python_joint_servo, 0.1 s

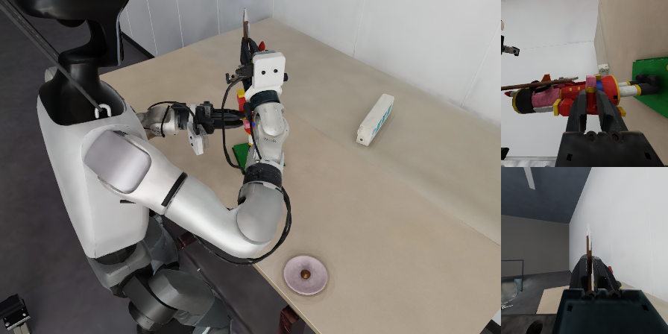R joints -46 -53 37 -15 78 -21 23, 290 -5 320, 25 83 50, 96 -29 0, 7. L joints -1 20 -22 -35 82 -5 -19, 292 27 132, 85 -53 -2, 5 12 -99, 14. Camera -66 -547 624, 40 61 -69, 83 -56 0
right.servo_j([-0.810, -0.922, 0.643, -0.269, 1.365, -0.371, 0.396])
right.gripper.move(0.007)
left.servo_j([-0.011, 0.349, -0.378, -0.612, 1.427, -0.079, -0.340])
left.gripper.move(0.014)

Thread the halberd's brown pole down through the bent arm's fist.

right.gripper.move(0.000)
left.servo_j([0.008, 0.297, -0.391, -0.603, 1.369, -0.060, -0.321])
left.gripper.move(0.000)
